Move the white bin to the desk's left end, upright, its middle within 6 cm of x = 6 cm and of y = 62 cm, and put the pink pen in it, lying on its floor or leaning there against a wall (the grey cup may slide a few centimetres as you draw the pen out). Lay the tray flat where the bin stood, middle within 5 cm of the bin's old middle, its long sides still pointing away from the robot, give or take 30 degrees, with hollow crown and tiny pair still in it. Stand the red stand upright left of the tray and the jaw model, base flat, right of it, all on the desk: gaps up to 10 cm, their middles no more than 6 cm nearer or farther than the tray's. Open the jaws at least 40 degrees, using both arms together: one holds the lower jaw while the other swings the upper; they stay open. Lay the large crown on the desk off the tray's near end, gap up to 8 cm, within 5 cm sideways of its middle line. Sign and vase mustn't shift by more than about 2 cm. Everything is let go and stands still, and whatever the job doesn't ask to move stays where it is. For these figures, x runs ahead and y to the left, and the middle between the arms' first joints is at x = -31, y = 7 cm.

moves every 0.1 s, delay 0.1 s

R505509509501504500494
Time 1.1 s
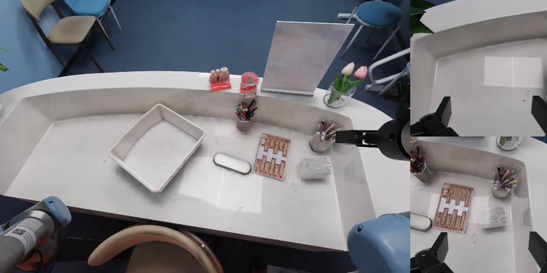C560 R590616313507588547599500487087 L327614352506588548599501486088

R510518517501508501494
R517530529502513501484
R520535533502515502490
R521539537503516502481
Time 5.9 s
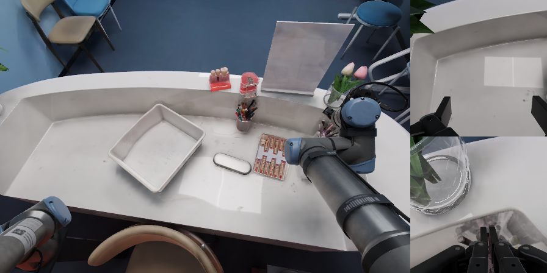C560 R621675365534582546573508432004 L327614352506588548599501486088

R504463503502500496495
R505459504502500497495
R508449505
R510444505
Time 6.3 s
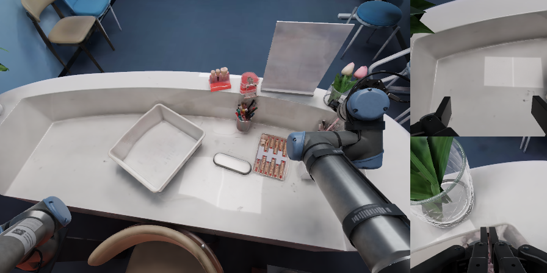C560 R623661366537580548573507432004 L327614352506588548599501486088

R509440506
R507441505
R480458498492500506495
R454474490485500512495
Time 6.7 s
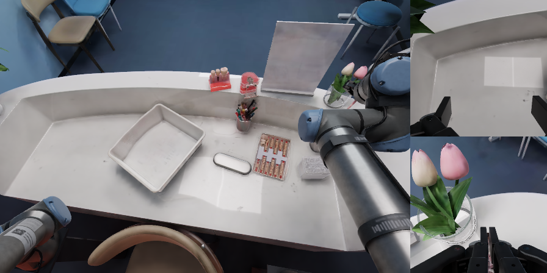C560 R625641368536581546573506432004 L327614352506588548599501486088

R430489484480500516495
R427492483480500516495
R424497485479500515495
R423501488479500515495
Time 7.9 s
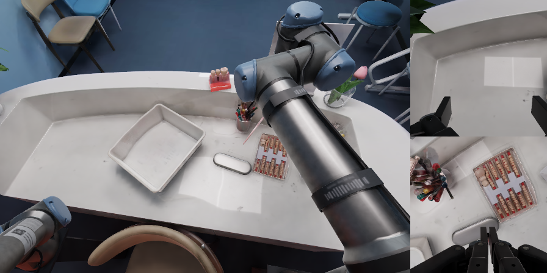C560 R543648360494600495568501427004 L327614352506588548599501486088

R426522506494503507495
R426522506494503507495
R426522506495503506495
R426523506495503506495
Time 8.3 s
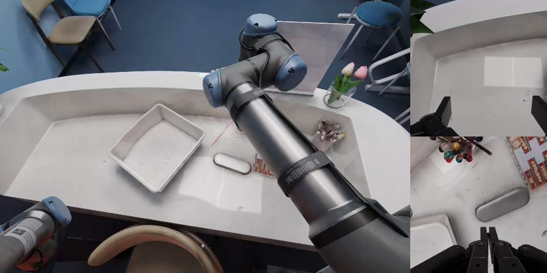C560 R516656362485598488565501424004 L327614352506588548599501486088

R427523506494503506495
R426523506494503507495
R427522505494503507495
R426523505494503506495
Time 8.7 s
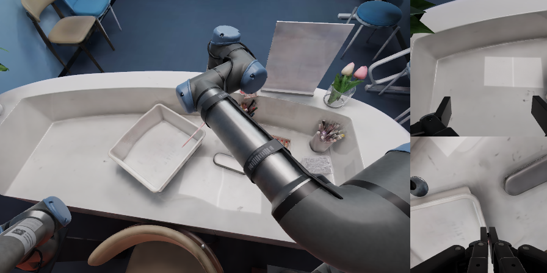C560 R489664364476596482563501422004 L327614352506588548599501486088

R429527505494503506495
R430531505494503507495
R443536504495502506495
R453539504497501503495
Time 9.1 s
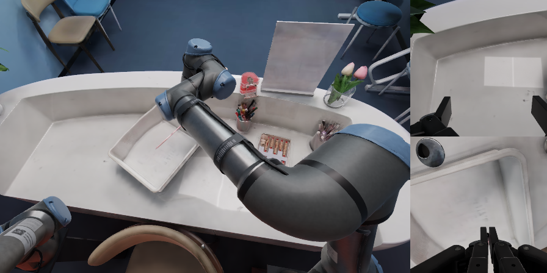C560 R464674366468592476560500420004 L327614352506588548599501486088

R468545503
R474548503
R482551502
R485553502
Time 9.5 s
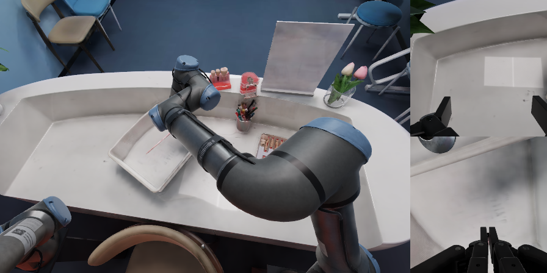C560 R454691367467591476559500420004 L327614352506588548599501486088

R491542501
R494531500
R498519499
R499518499
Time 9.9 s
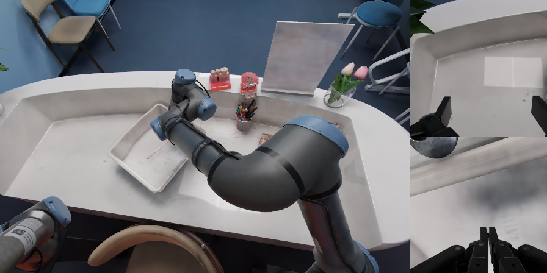C560 R452703367467591476559500420004 L327614352506588548599501486088

R500511499
R500506500
R500502500500500500517
R500502500500500500517
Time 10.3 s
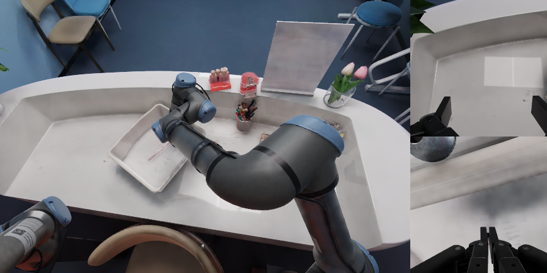C560 R452705367467591476559500420004 L327614352506588548599501486088

R500502500500500500517
R500501499499500500507
hold
hold
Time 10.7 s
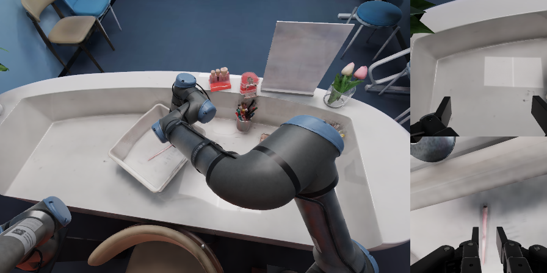C560 R452705367467591475559500420022 L327614352506588548599501486088

hold
hold
R503485502500496500500
R505470502500493500500
R513447501500486500500
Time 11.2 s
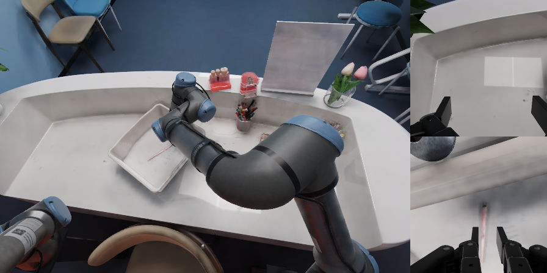C560 R453701367469591474563499422022 L327614352506588548599501486088

R517435500500483501500
R533436493502478502500
R544446487504475503500
R558466478508474504500
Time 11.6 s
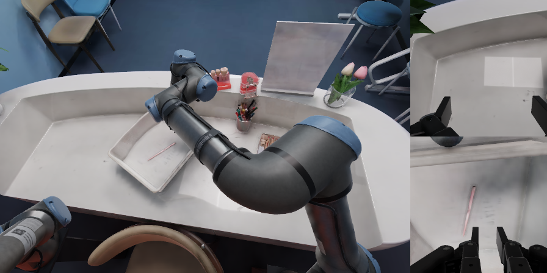C560 R463680365474591468581502441022 L327614352506588548599501486088

R563481474509474505500
R567493470510476505500
R566495470510476505500
R566497469510476504500 L513505498499501501500
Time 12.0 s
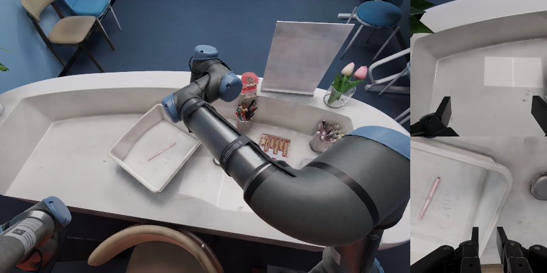C560 R487676355479593471595513470022 L327614352506588548599501486088

R567498469509476504500 L525509496498502502500
R567498470509476504500 L545517492497504505500
R567498470509477505500 L555520491496504506500
R566497470510477505500 L565524489495505507492
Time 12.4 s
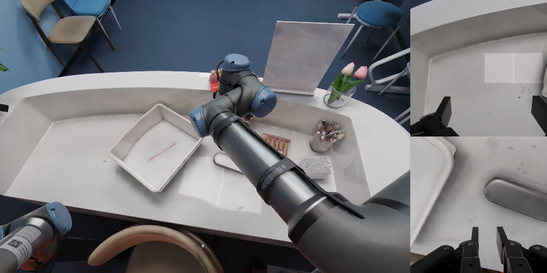C560 R511676344482595476598520502022 L340619350503589545598505482088

R566498469509477505500 L565524489495505506492
R566498469509476504505 L565525489495506506489
R566499470509476504505 L565525490495505506500
R566498470510477505506 L565525490495505507494
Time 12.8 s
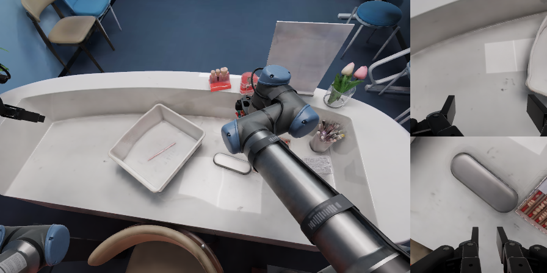C560 R536675333482597482591523534027 L364628346499592539596511474077

R566499470510477505500 L565524490496505507500
R566498469509477505500 L565522490496506506494
R565499470509477504500 L565523490495505506500
R554499474507481504500 L565523490495505506493
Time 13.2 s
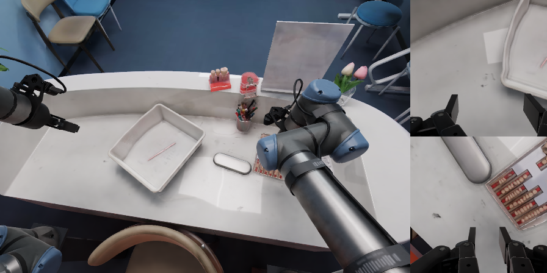C560 R560675323480597488576523561028 L389636342494594533593517467071

R543500479506484503500 L565524490495505507500
R522499489503492501500 L565523490496506507494
R509500494502497500500 L565523490496505507500
L565523489496505506494
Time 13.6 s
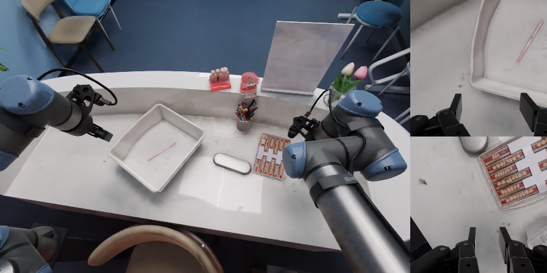C560 R571675318480598491566520572028 L413645339488595528589523460064

L565524489495505506500
L565524489495506506493
L565524490495505507500
L565524490496505507494
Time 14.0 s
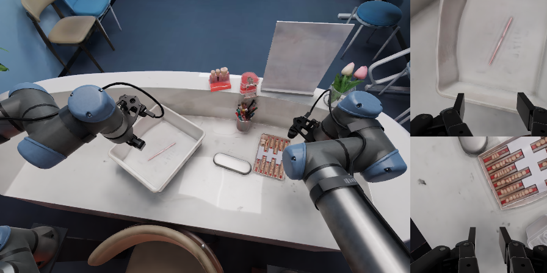C560 R571675318480598491566520572028 L437654335483596523584526452057

L565524490496505507500
L562528491496506506494
L558531493495506506500
L547536496497503504500
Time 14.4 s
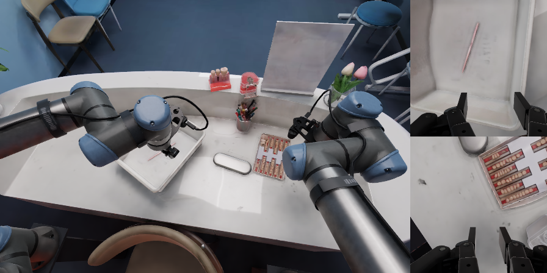C560 R571675317480598491566520572028 L460664332476595519578530445051

L540537498498501502500
L529538500
L524536502
L512522501
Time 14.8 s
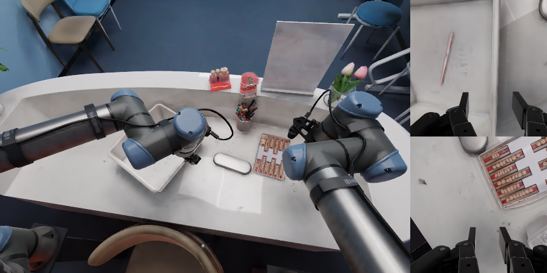C560 R571675317480598491566520572028 L472677332475595518577531444051

L506509500
hold
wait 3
L498512502500500500495
L494523504500500500495
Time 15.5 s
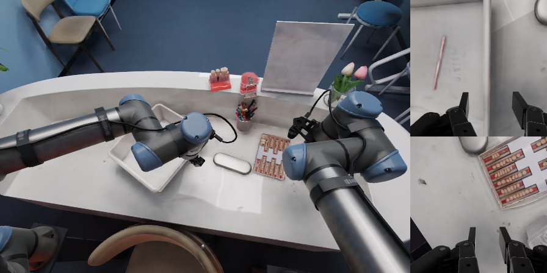C560 R571675317480598491566520572028 L473680332475595518577531444051

L491534506500500500490
L490536508500500500495
L491532507500500501494
L492526506
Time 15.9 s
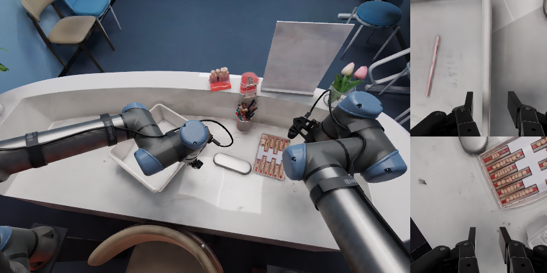C560 R571675317480598491566520572028 L470692334475595518577531444041

L493522505
L492522506
L494514505500500500460
L496506503500500500460
